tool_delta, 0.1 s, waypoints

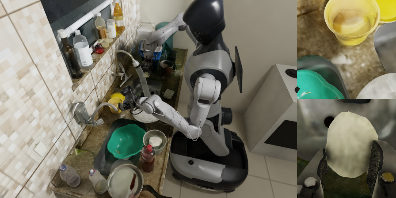R -10 891 1190, -9 97 -21, -93 -1 38, 44. L -147 827 797, -71 47 53, 60 1 80, 108. Camera 1129, 1 71 71, 100 -1 0

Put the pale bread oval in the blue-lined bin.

R494499487500500503493 L499507505499498502499
